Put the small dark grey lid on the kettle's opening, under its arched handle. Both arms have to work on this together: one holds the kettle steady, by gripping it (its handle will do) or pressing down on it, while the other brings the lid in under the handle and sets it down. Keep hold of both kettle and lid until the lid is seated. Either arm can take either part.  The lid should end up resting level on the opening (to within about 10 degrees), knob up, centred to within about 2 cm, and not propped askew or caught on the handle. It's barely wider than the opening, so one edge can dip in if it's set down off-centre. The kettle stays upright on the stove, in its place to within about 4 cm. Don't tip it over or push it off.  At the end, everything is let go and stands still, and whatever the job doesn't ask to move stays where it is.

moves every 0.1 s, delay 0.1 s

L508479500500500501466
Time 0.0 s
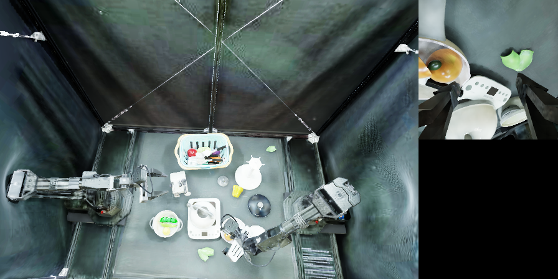C563 R528784268450586507439470427063 L464749326594533511487503599063

L516456500500501502466
L530448503499498507479
L539455505497496512496
L543471507499495513500
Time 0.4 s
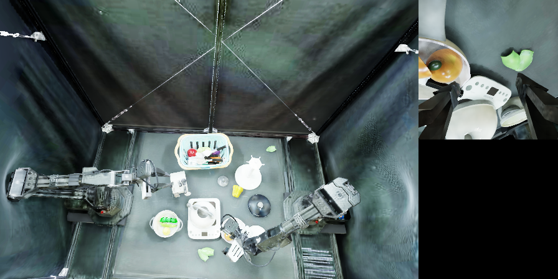C563 R528784268450586507439471427063 L470738328591539513484505599031

L543482509499494512500
L540487509499494510500
L540494508498493509500
L540498509498492508500
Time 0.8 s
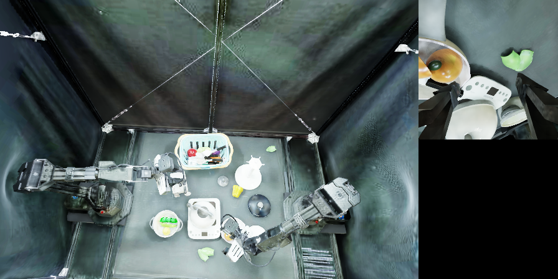C563 R528784268450586507439471427063 L484733331582554519475504597030

L541501509499491508500
L528498505500495504500
L527501504500495503500
L530505505499493503500
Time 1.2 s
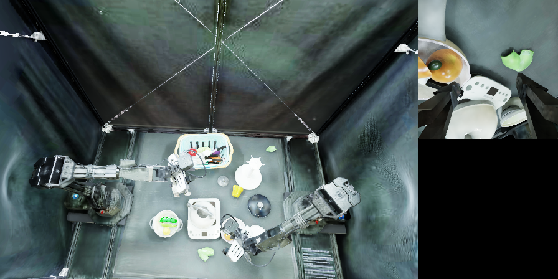C563 R528784268450586507439471427063 L495737334573563526465503593030

L535511507499492505500
L526503503500495502500
L523506503500495501500
L525511504500493501500
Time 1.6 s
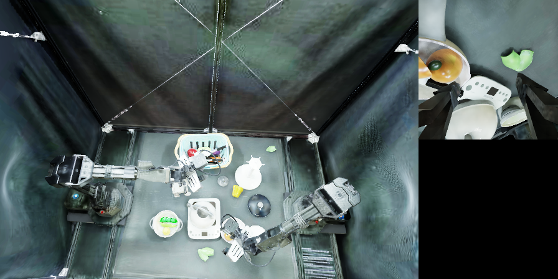C563 R528784268450586507439471427063 L505743337566569531455502589030

L529518505500492503500
L521508502500495501500
L518510502500496500500
L518516503500494500500
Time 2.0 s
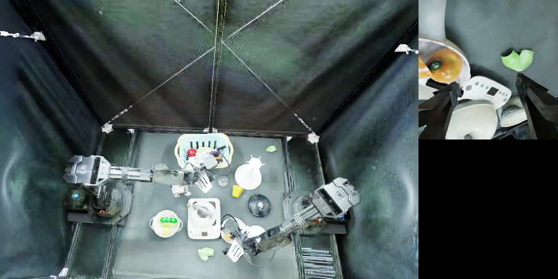C563 R528784268450586507439471427063 L512752339559573536447501585030

L520521503500494501500
L516511501500496500500
L511508500500497499500
L509505499500497498500
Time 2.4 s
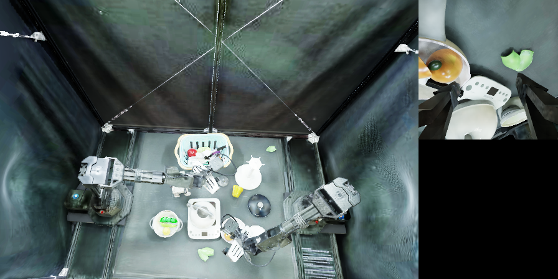C563 R528784268450586507439471427063 L517762341553575539441500580030

L509505499
L508503498501499498500
L508499498501499498500
L507496497
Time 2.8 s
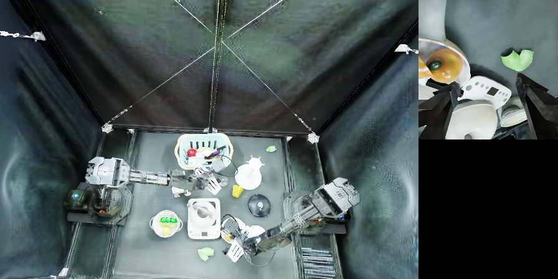C563 R528784268450586507439471427063 L518769342550576541437499578030

L507495497500500498500
L507495497
L507494497500500497500
L507494498500499497500
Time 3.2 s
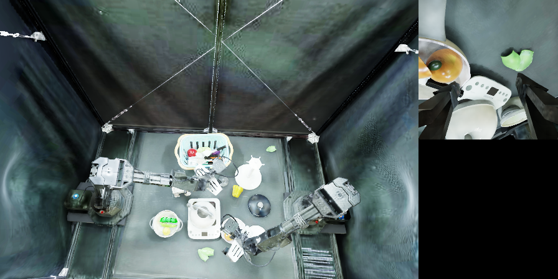C563 R528784268450586507439471427063 L518772342548577541436498577030

L506491498501499497500
L506488497501500497500
L506486497501501497500
L506486496501501497500
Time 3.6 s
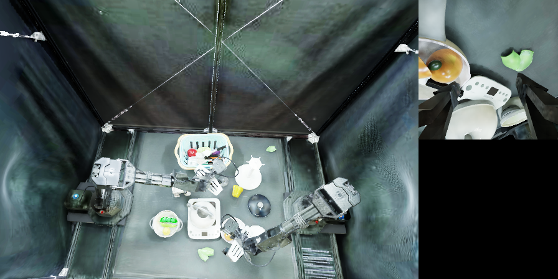C563 R528784268450586507439471427063 L519774342547577542435498576030

L506486496501501497500
L505486496500501497500
L505487497500501497500
L503489499
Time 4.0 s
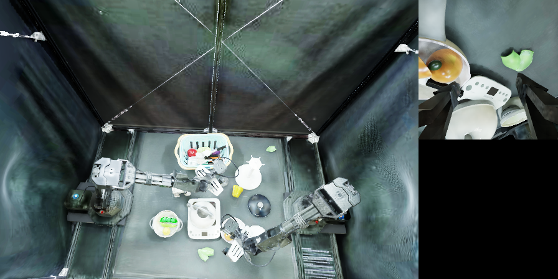C563 R528784268450586507439471427063 L520773341548577542435499576030

L502493499
L501496500
hold
hold
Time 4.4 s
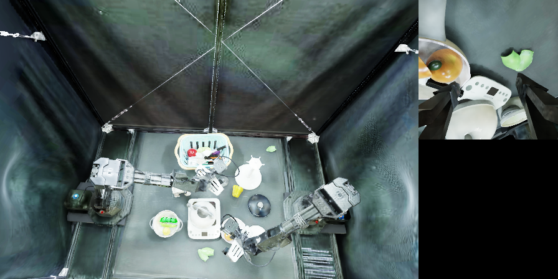C563 R528784268450586507439471427063 L520771341549576542435500576030

hold
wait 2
L506507502500494500500
L512514505499487501500
L514523506499483502500
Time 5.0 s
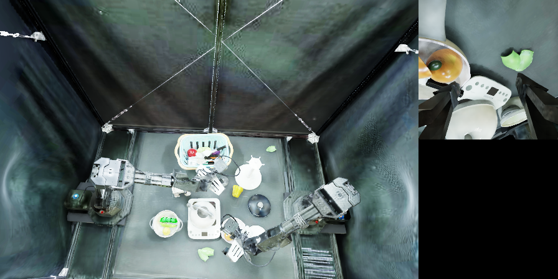C563 R528784268450586507439471427063 L522770342549576544432501574030

L513527505499482502500
L510527504500484502500
L507524503500486503500
L505521503500488502500
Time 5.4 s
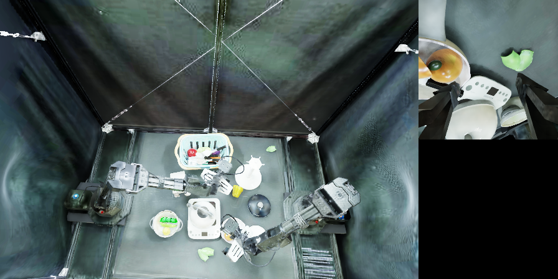C563 R528784268450586507439471427063 L526778343538577551419502558030

L502514502500492502500
L500512501500494502500
L499512501500494501500
L499514500500494501500
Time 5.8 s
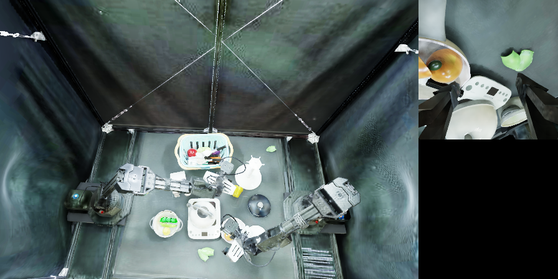C563 R528784268450586507439471427063 L528782344532578554413501550030

L499513500500494501500
L499513502500494502500
L499512501500494502500
L498510501500495501500
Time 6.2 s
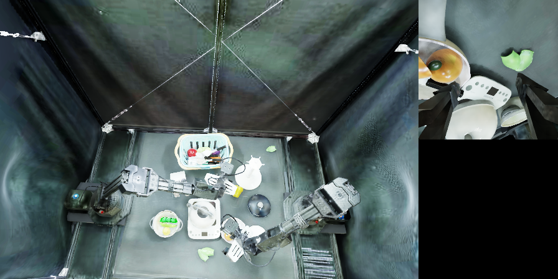C563 R528784268450586507439471427063 L528785344528578556410501544030

L498507500500497501500
L498505500
L498505500
L498505500
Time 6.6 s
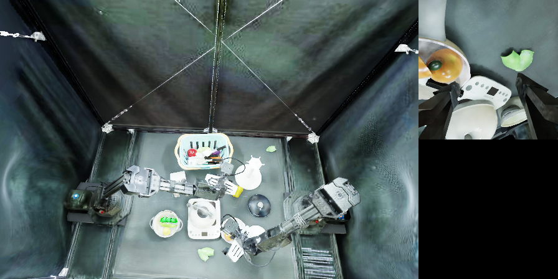C563 R528784268450586507439471427063 L528786344527578556409501542030

L498505500
L499502500
hold
hold
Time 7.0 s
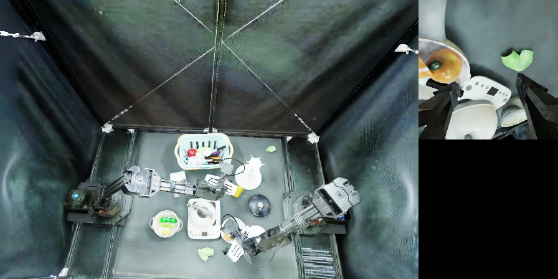C563 R528784268450586507439471427063 L528787344526578557409500541030

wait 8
L500503501
L500505501
L500509500
L499510500
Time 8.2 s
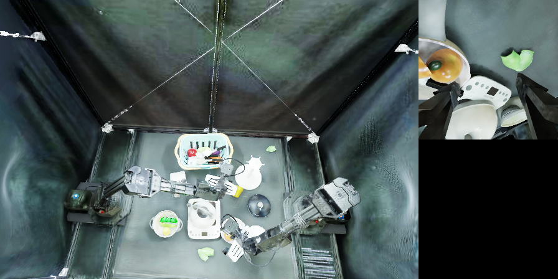C563 R528784268450586507439471427063 L528788344526578557409500541030

L498510500
L498509500
L497510500
L497509500
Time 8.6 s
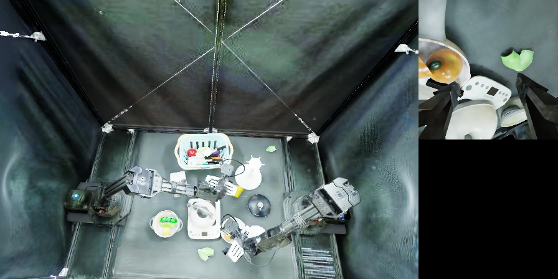C563 R528784268450586507439471427063 L529789344526578557409501541030

L496509500
L496509500
L496509500
L496510500
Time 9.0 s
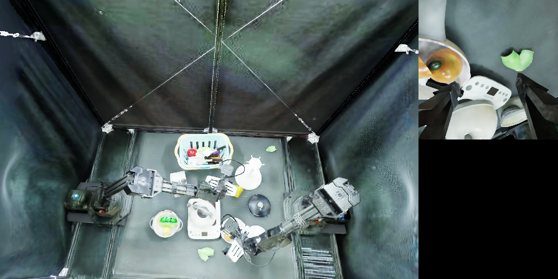C563 R528784268450586507439471427063 L529791344527578557409501541030

L495510500
L495510501
L496509500
L496510500
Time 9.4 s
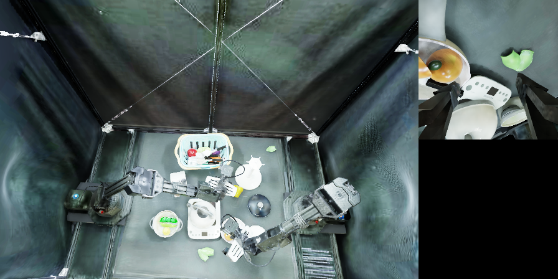C563 R528784268450586507439471427063 L529792344527578557409501541030

L496510500
L495510500
L495510500
L495510500
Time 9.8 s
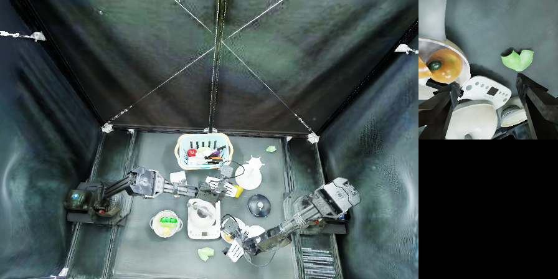C563 R528784268450586507439471427063 L529794344527578557409501541030

L496510500
L495510500
L495507500
L496505500
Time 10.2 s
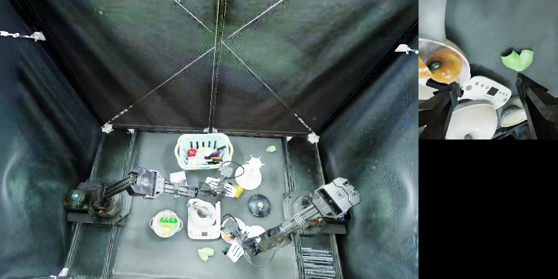C563 R528784268450586507439471427063 L529796344527578557409501541030

L496505500
L495506500
L496505500
L497503501
L498502501
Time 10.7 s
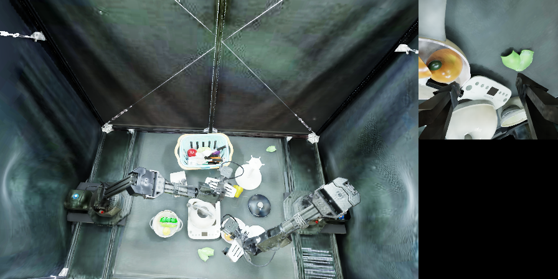C563 R528784268450586507439471427063 L528796344526578557409501541030

L498502501
hold
hold
hold
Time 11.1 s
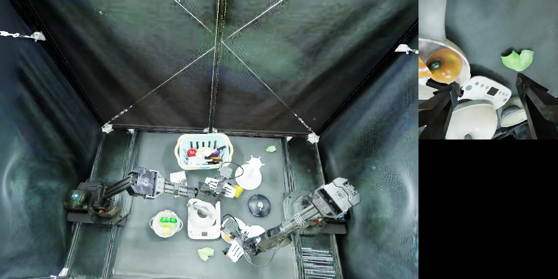C563 R528784268450586507439471427063 L528797344526578557409500541030

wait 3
L500498502
L501495504
L501495503
L502494505
L503493507
L503493506
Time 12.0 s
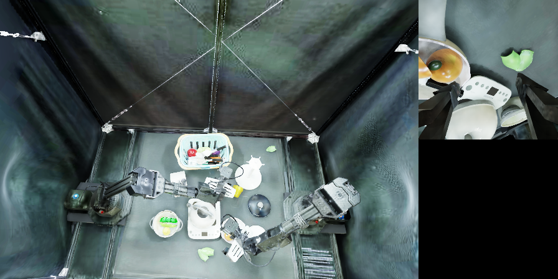C563 R528784268450586507439471427063 L528797344525578557409499542030

L504494505
L504495503
L504496503
L504498503
L504499503
L504500503
L500500500500500500500
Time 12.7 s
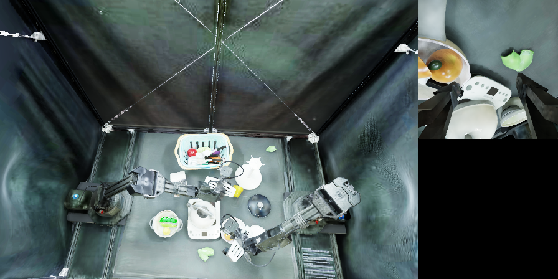C563 R528784268450586507439471427063 L528797345525578557409499542030

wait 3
L503499503
L504499504500499498500
L505498504
L505497504
L504498504
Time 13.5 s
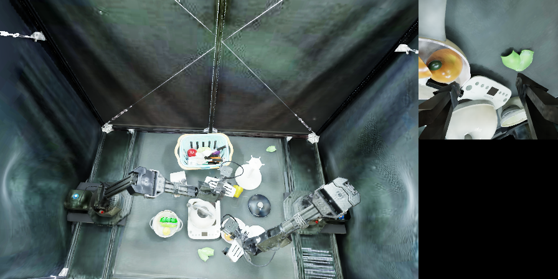C563 R528784268450586507439471427063 L528797345526578557409499542030

L503498503
L503498504
L503499504
L502499502500499499492
L500499501500499499492
L499500500500500500472
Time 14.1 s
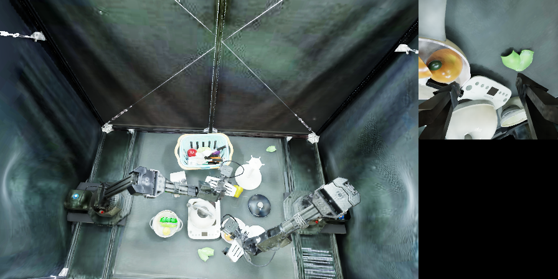C563 R528784268450586507439471427063 L529797345526578557409500541026

L499500500500500500475
L498503499499500501482
L498503499499500501482
L497503498499500501482
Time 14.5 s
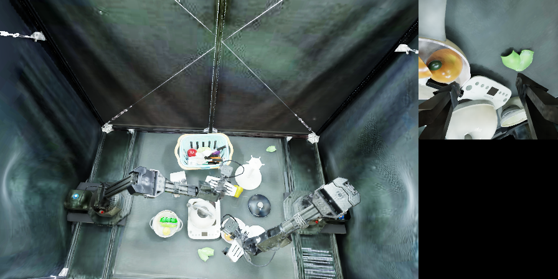C563 R528784268450586507439471427063 L529797346527578557409501541018

L498502499
L498502499
L498502499
L498502498
L498502498
L498502499
L497503499
L498502499
L498502499
L498501498
L498496498
L498490499
L499478498
L500465499
L503467499
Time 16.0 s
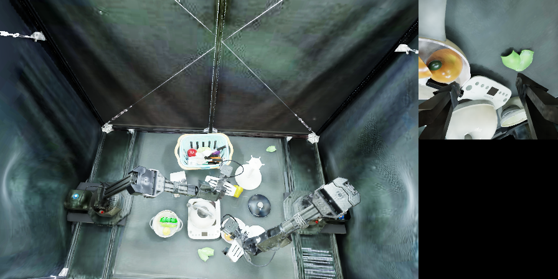C563 R528784268450586507439471427063 L527795345524579556409499541018

L504476499501500497490
L504485499
L504487499
L505487498
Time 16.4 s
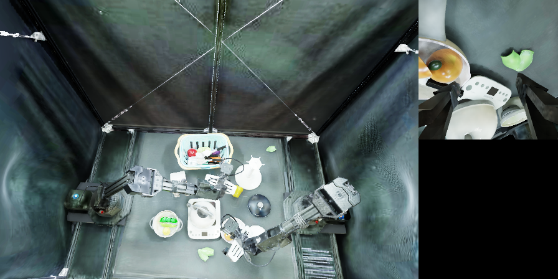C563 R528784268450586507439471427063 L527791345524579557408499540018

L505487498
L504490499
L503494499
L501498498
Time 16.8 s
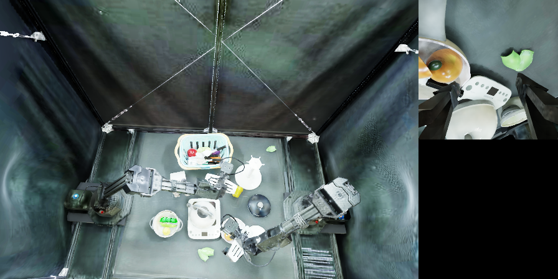C563 R528784268450586507439471427063 L528788346525578557408500540018

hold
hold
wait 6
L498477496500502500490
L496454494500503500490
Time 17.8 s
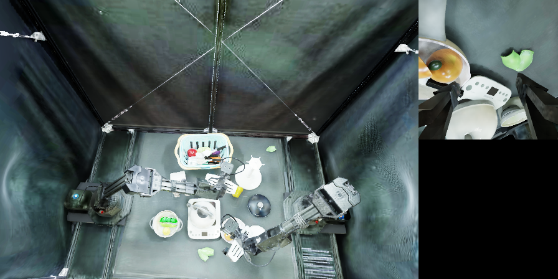C563 R528784268450586507439471427063 L528787345526578557409500541018

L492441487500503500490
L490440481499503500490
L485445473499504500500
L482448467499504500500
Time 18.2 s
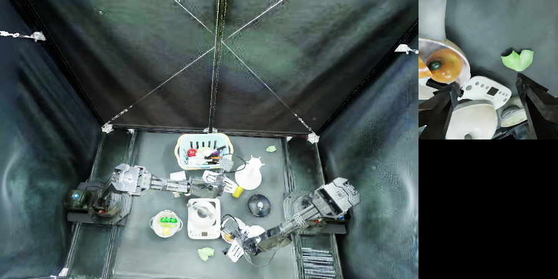C563 R528784268450586507439471427063 L525767341528578556410501544000

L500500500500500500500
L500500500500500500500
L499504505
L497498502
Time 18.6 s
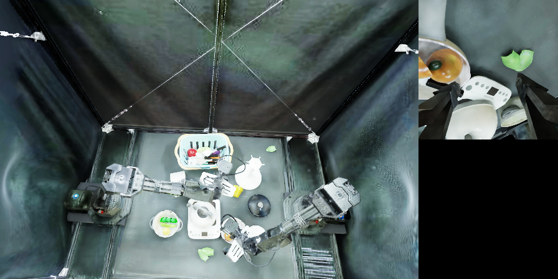C563 R528784268450586507439471427063 L523759336531577555412502547000

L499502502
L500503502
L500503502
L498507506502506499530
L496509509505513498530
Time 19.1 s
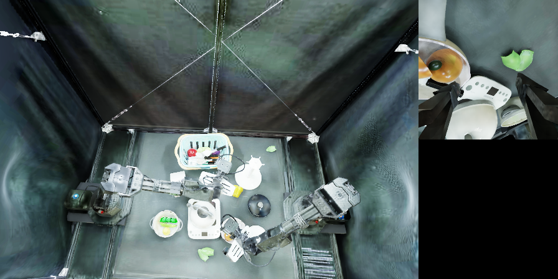C563 R528784268450586507439471427063 L523759336532577555412502547004

L493509512507517497521
L492509514507518496505
L493507511504511498500
L494507510504510499500
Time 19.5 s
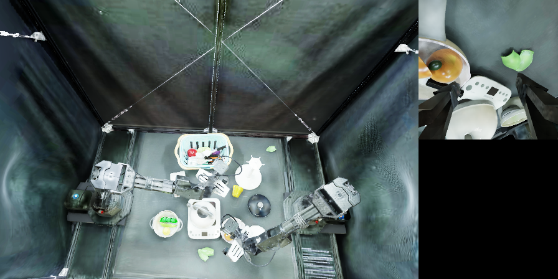C563 R528784268450586507439471427063 L522760338546571553423503563029

L494509509505511499500
L494509509505512499500
L494509510504511499500
L493509510504510499500
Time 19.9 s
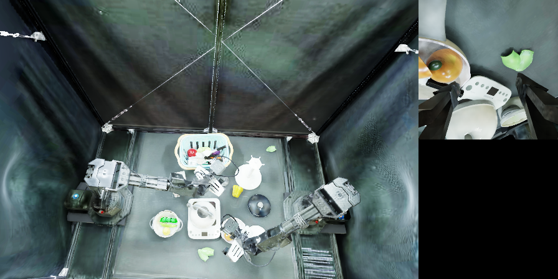C563 R528784268450586507439471427063 L521762340555567550432502573029

L493510510504510499500
L494508508503508499500
L495508505501504500500
L496506504
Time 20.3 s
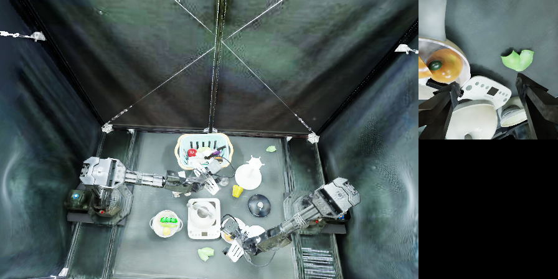C563 R528784268450586507439471427063 L520763342562563546441500581029

L496506503
L497506503
L497507503
L497505503
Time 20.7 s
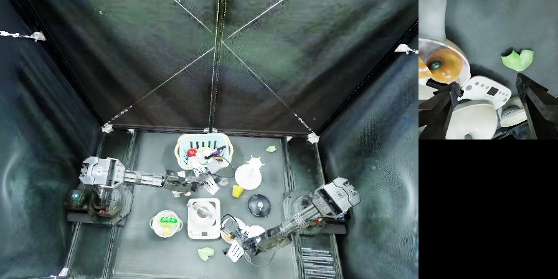C563 R528784268450586507439471427063 L520763343563563545442500581029

L498504502
L499503500
L499502500
L499502500
L500502500
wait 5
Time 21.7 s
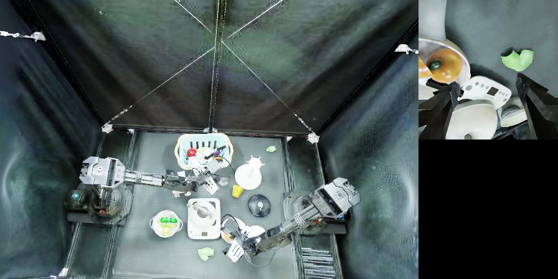C563 R528784268450586507439471427063 L519764343562564546441499581029

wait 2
L508510502498494501500
L515519506497488503500
L520523506496485503500
L520524505495484503500
L518525503495484503500
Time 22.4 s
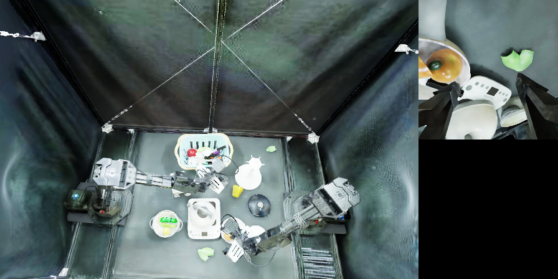C563 R528784268450586507439471427063 L523773346552569551430500571029

L516526501495484502500
L513525499496485502500
L511520497496488502500
L509516495497491501500
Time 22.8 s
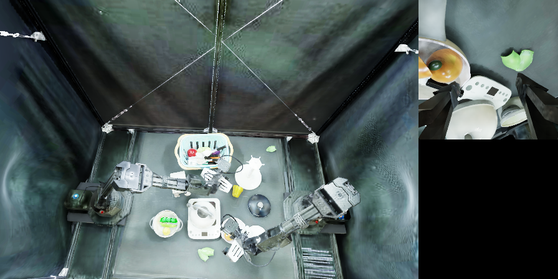C563 R528784268450586507439471427063 L526784348537574556417500555029

L508506496498495500500
L507503495499496499500
L507502495499496499500
L506503495499496500500
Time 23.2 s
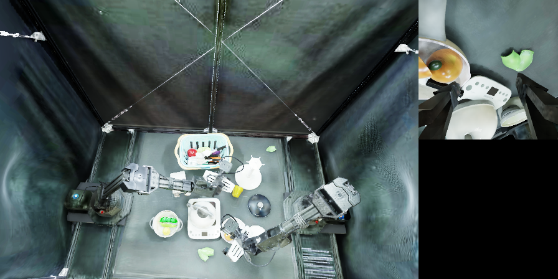C563 R528784268450586507439471427063 L527790349530577557412499548029

L506502494499497499500
L506501495499497499500
L506501494499497499500
L506501494499497499500
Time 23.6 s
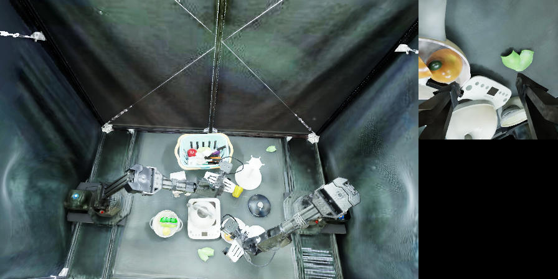C563 R528784268450586507439471427063 L527793349526578557410499543029

L505500495
L504499496
L503497496
L503497497
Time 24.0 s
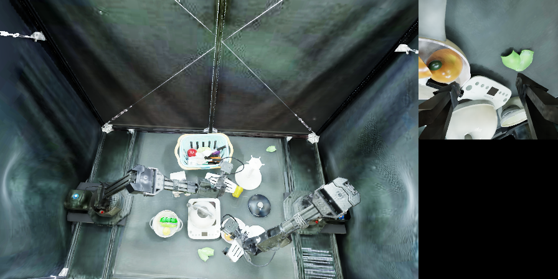C563 R528784268450586507439471427063 L528794348525578557409499541029

L503497496
L503497497
L502498497
L502497497
L502497497
L502497498
L502497499
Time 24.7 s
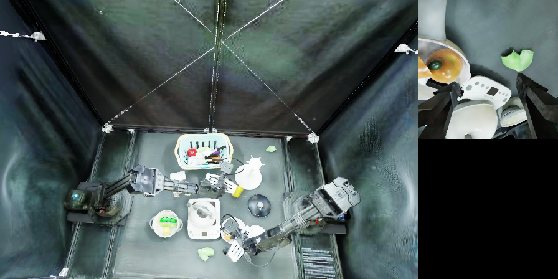C563 R528784268450586507439471427063 L528794348525578557409499541029

L502497500
L501497501
hold
L501498500
L501498500
L501498500
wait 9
L501501497
L503503495
L502502496
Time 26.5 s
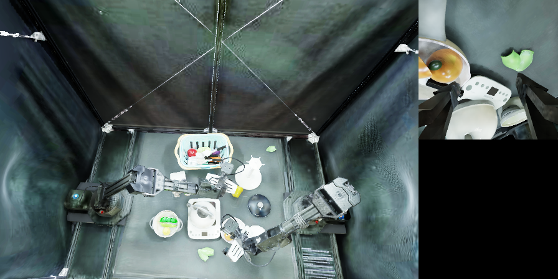C563 R528784268450586507439471427063 L529793347526578557409500541029

L500506497
L499509498
L498510500
L498511500
